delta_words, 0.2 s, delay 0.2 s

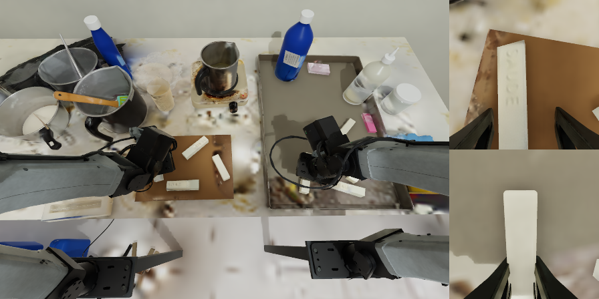R 251 575 192, 6 98 21, 96 0 -27, 23. L -202 572 235, -12 84 53, 97 0 23, 60. Camera 599, 0 91 42, 100 0 0

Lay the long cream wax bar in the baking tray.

R right 1 down 5 near 3 tipnear 2 close 23 L left 6 down 5 near 2 tipaway 0 close 1
